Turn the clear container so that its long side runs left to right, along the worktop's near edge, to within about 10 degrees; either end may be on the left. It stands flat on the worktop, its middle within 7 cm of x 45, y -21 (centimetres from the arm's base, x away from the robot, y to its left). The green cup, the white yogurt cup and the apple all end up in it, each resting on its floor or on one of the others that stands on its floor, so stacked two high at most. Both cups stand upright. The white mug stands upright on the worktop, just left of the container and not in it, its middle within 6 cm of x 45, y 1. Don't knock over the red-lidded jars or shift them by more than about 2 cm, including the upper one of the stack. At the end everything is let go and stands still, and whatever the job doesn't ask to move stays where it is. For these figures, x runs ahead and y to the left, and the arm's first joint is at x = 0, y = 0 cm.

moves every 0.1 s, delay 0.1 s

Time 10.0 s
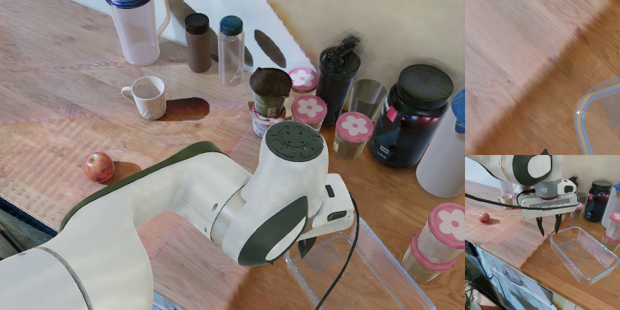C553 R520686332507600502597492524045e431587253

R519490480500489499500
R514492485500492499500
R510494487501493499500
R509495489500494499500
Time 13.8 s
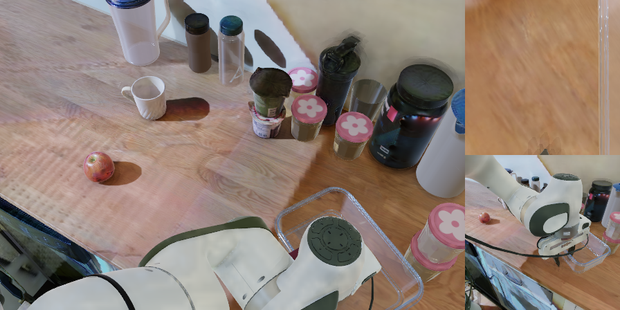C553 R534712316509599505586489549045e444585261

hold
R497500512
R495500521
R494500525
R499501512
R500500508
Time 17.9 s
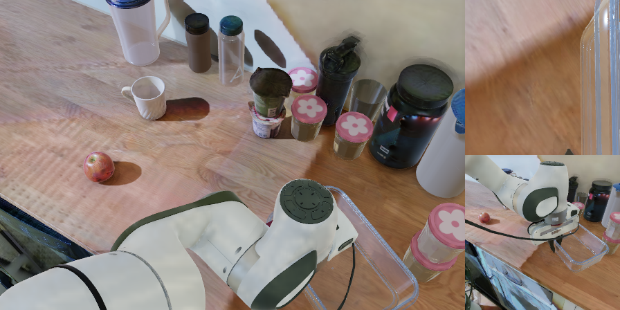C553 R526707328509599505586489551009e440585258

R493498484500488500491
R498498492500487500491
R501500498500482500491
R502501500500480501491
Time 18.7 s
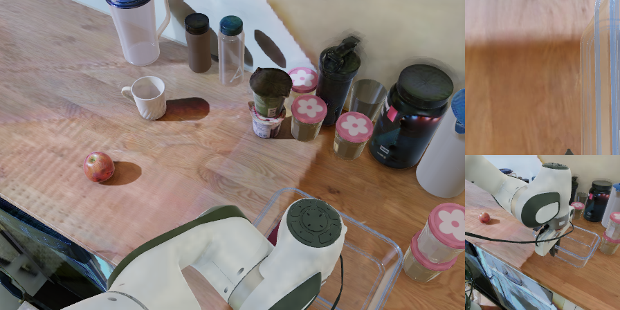C553 R525707323506599508556490582009e440587251

R501508501501497500491
R502508501501497500491
R502509501500496500491
R502507502
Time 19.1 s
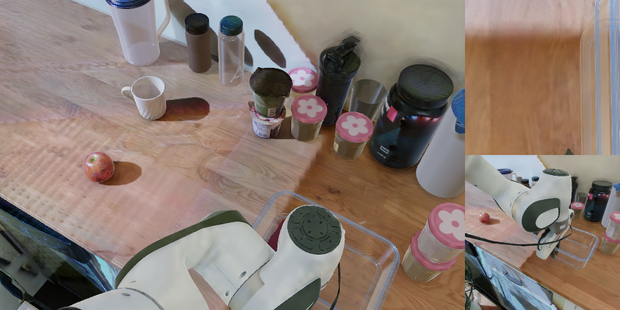C553 R525711323505599509552490585009e442586253

R502503502
hold
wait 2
R501500501500500500535
R501499500500500500535
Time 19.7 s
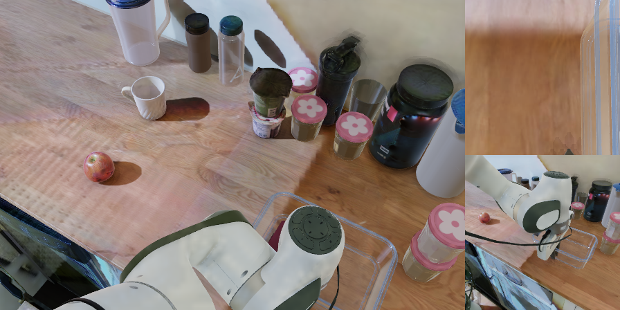C553 R525712324505599509550490586013e443586254

R499485499500500500526
R497472497500500500508
R495462499
R492466502499502501500
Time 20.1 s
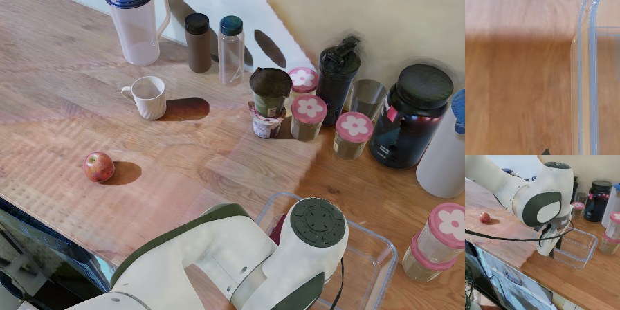C553 R525704324506599510550489586043e440587251

R487478516498504501500
R484484526498505501500
R482488529499505501500
R484491528498506501500
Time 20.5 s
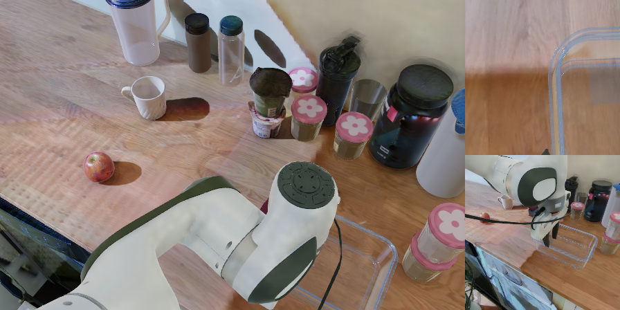C553 R520695331505600508555490583043e437588248

R484492528498506501500
R482494531498506501500
R483494530499506501500
R484494529499506501500
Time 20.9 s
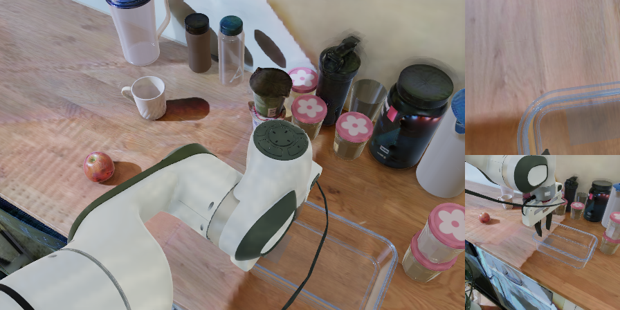C553 R512692343504600506562493578043e438586252

R484495530498506501500
R483495530498506501500
R483495530498506501500
R484496529499506501500
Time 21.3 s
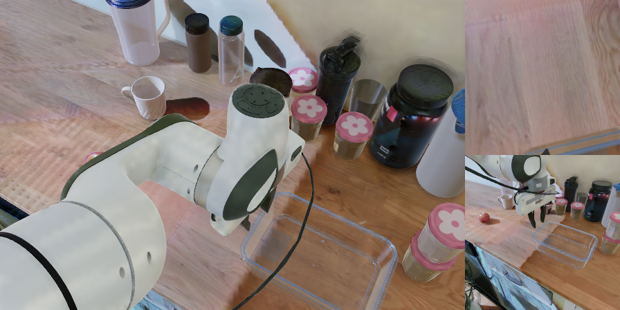C553 R505690356503600504568495573043e440585259

R484496530499506501500
R484496531498506501500
R483495530498505501500
R484495530498505501500
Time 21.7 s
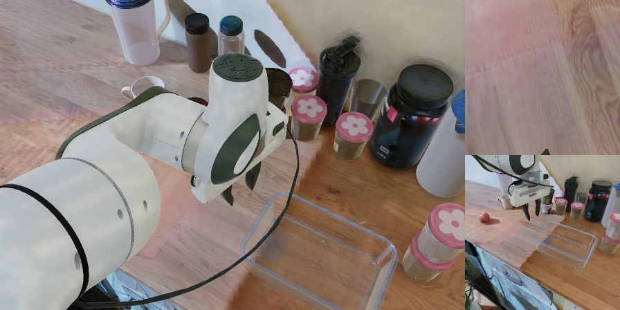C553 R498688369502600502574497567043e441585267

R484495530499506501500
R484495530499506501500
R484495530499506501500
R484495530498506501500
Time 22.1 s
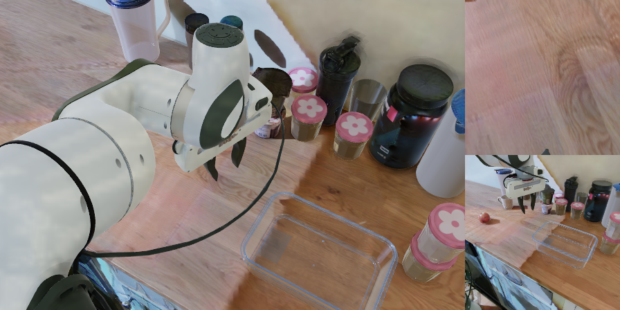C553 R490686382501600501579498561043e443585276

R484495531498506501500
R483495531499506502500
R484495530499506502500
R484495529499506501500
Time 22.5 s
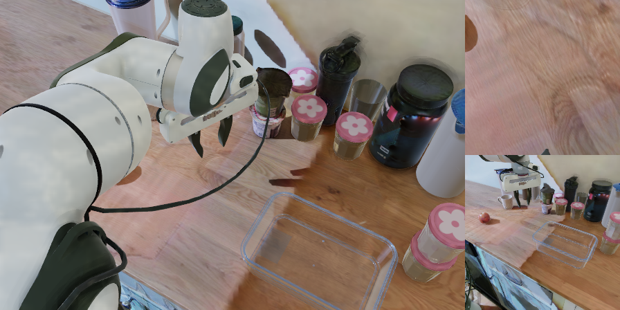C553 R483684394499600500584501554043e444586286

R484495530498506501500
R484495530499506501500
R485494530499506501500
R484495530499506501500
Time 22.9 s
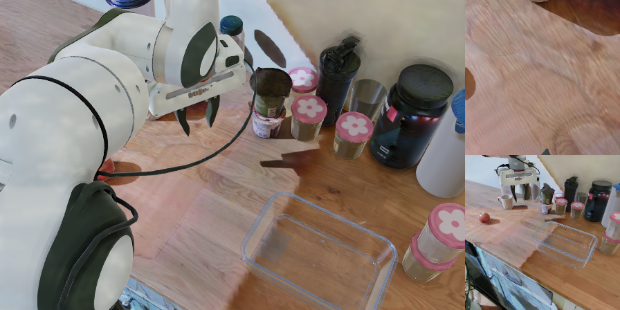C553 R476682407497600499588503546043e445588295

R483495531498506501500
R485495531498506501500
R484495531499506501500
R484495530499506502500
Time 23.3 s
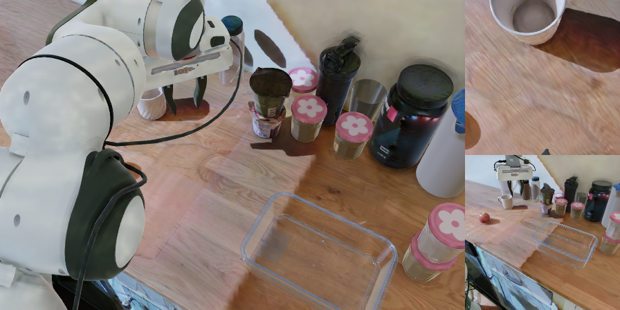C553 R468681420495600498592505539043e446593306

R484494530499505502500
R486494528499505501500
R488495524499505500500
R490496518499504500500
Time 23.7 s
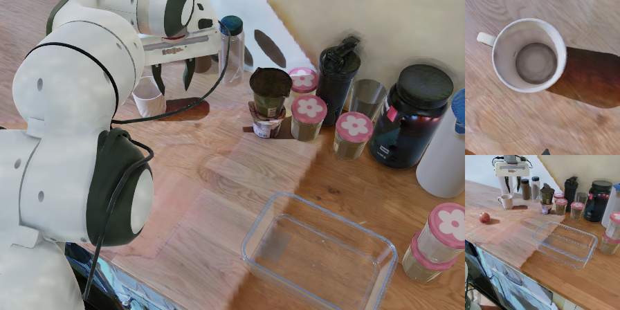C553 R461679432493600498595507532043e446598315

R494497515499503501500
R495498512
R496498509500502500500
R496497507
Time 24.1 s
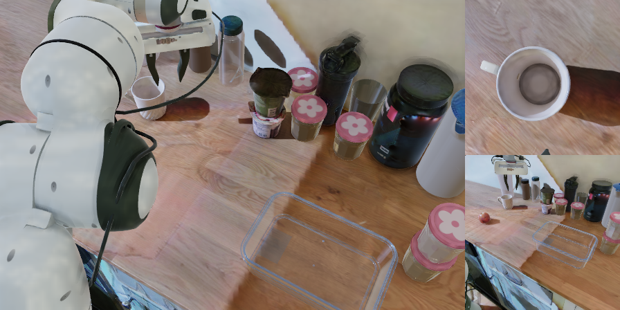C553 R458678438492600498596508528043e446602321

R497497506499502500500
R498499506
R498499507
R497498505500502500500
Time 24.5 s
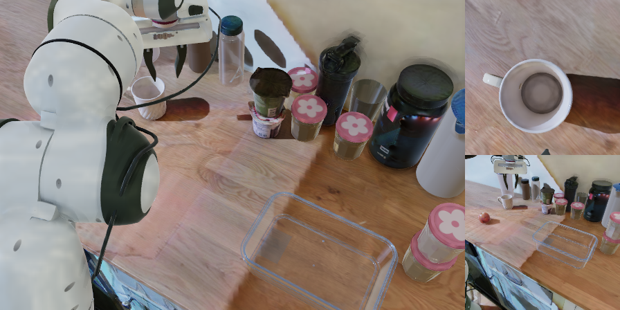C553 R457678441492600498596509527043e446604323

R498498503
R499499501
hold
hold
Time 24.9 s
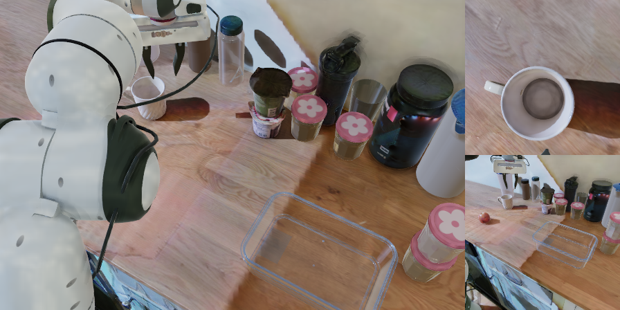C553 R456678442491600498596509525043e445605325

hold
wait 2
R498511509
R496522519
R494532524
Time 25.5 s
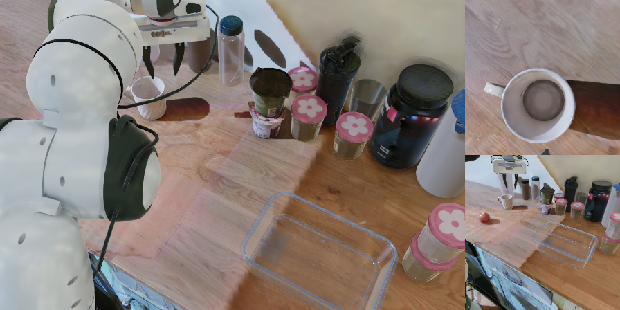C553 R455680444491600498596509525043e445606326

R495531521
R496527512
R498524507
R498521504
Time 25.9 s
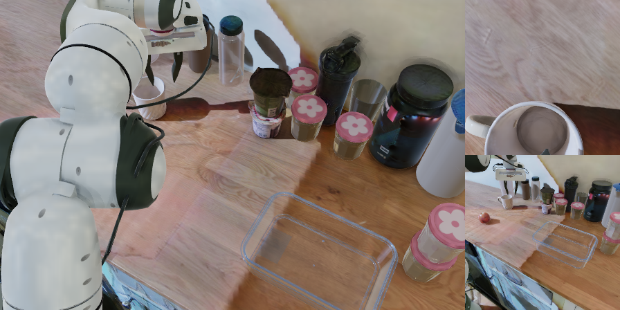C553 R453693451491600497596509525043e445614333

R499516502
R499514501
R499512500
R499510500
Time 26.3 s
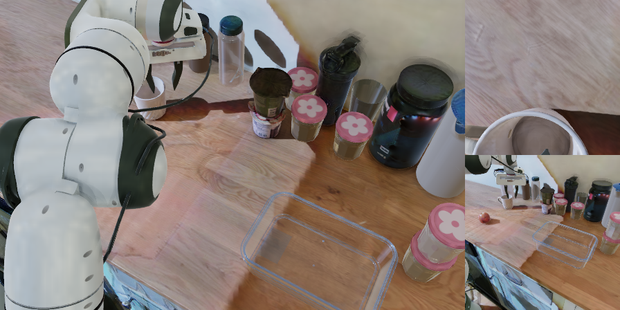C553 R452700451491600497596509525043e445616335

R500508500
R500508500
R500508500
R500505501
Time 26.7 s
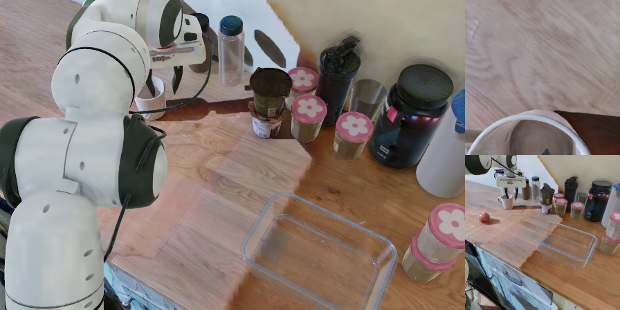C553 R452703451491600497596509525043e445616335

R500504501
R500505501
R500504500
hold
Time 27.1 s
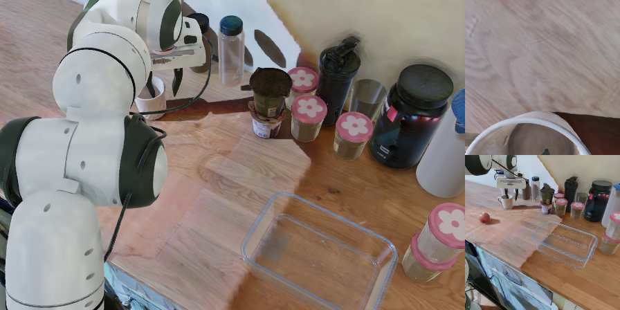C553 R452705451491600497596509525043e445616335

hold
hold
hold
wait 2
R500500500500500500460
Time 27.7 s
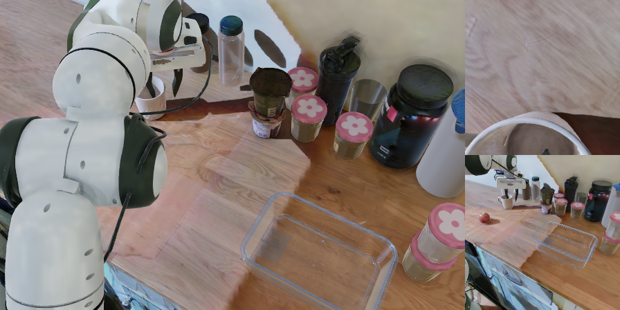C553 R452705451492600498596509525043e445616335

R500500500500500500460
R500500500500500500471
R500500500500500500490
R500500500500500500494
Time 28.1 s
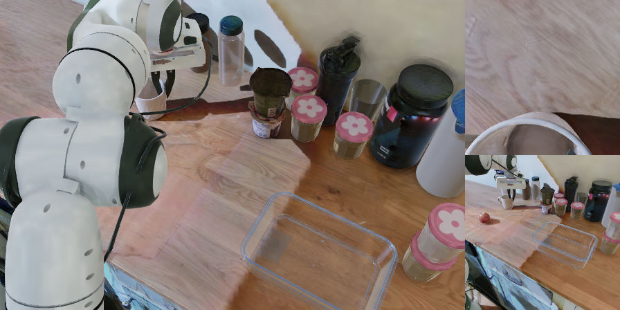C553 R452705451492600498596509525006e445616335

R500500500500500500494
R500500500500500500494
R500488500
R500476500
R500478500
R500491500
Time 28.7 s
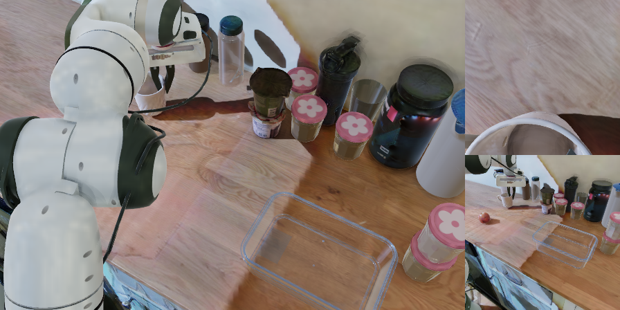C553 R452700451492600498596508525006e445615335

R500504501
R500502501
R500497501
R500497500
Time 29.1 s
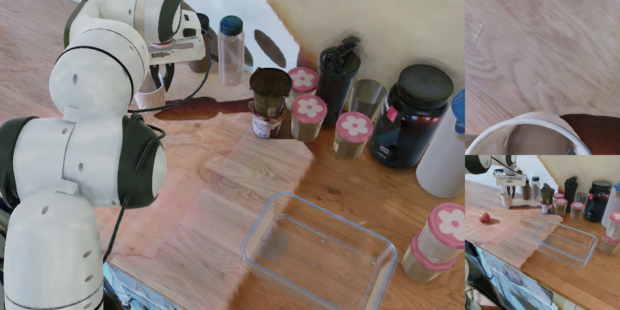C553 R452700451492600498596509525006e445615335

hold
hold
hold
R507500487
R514500474
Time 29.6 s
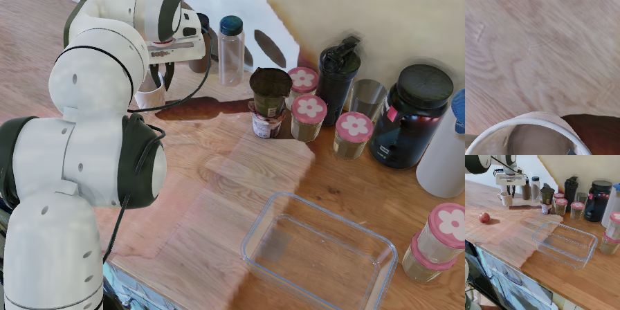C553 R452699451492600497596509525006e445614333

R519500465
R517499467
R515501469
R516502469
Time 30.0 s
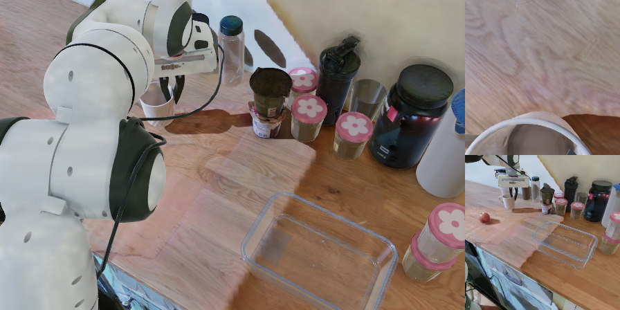C553 R459699438492600497596509525006e447605324

R517501467
R517500468
R516500468
R517500468
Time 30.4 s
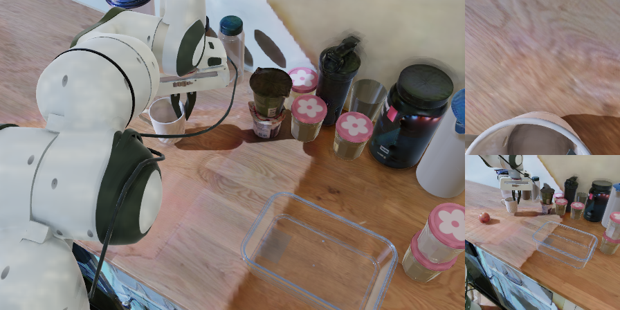C553 R467699425492600497596509525006e448598315

R516501468
R517501469
R516501469
R517500468
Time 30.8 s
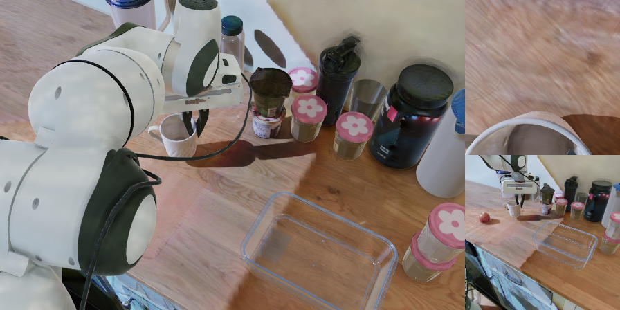C553 R474699413492600497596509525006e448593306

R516500468
R516500468
R516501469
R517500469
